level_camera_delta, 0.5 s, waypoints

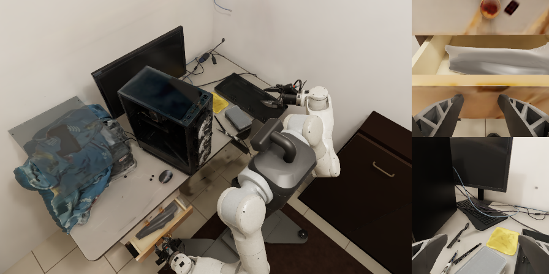R 304 935 872, -93 23 29, 30 0 95, 82. L -220 1336 251, -59 57 58, 70 0 71, 40. Camera 1194, 1 83 56, 100 -1 0

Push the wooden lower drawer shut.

L474495531502501502499
